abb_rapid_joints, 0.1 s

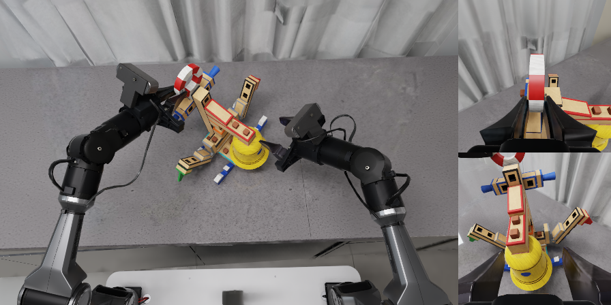R joints 9 74 -74 51 50 -59, 342 -106 243, 59 66 -46, 75 -66 1, 69. L joints -12 83 -91 -39 41 41, 413 106 308, 73 -58 -35, -63 -78 -2, 16. Camera -6 -8 888, 42 1 -91, -2 -100 -2
T_ROB_R: MoveAbsJ [9.4,74.2,-73.6,51.4,49.9,-58.7], vmax, fine, tool0;
T_ROB_R: g_MoveTo 68.9;
T_ROB_L: MoveAbsJ [-11.6,82.7,-91.5,-39.3,41.0,40.7], vmax, fine, tool0;
T_ROB_L: g_MoveTo 15.9;

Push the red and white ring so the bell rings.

T_ROB_R: g_MoveTo 69.7;
T_ROB_L: MoveAbsJ [-9.9,80.0,-86.9,-45.1,40.0,45.9], vmax, fine, tool0;
T_ROB_L: g_MoveTo 0.0;
